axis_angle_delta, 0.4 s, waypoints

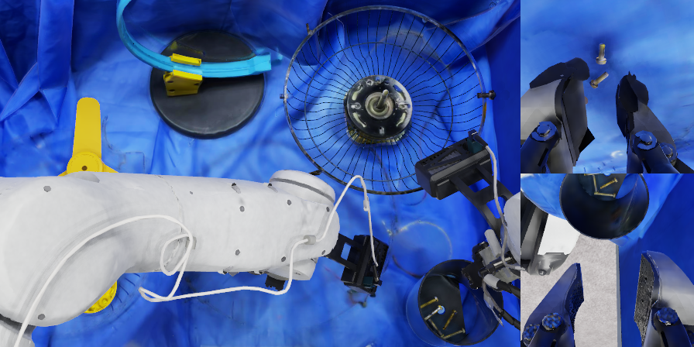R 291 -249 254, 0 0 -100, 43 -90 1, 35. L 335 -34 39, -1 -1 -100, -94 34 0, 16. Camera 186 4 1022, 27 -1 -96, -3 -100 0

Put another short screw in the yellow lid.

right position: 0.0 0.0 0.0; rotation: 0.38 -0.88 0.29 0.1; gripper: 3.5
left position: -0.2 -0.3 -2.9; rotation: 0.95 -0.16 0.27 0.4; gripper: 1.6
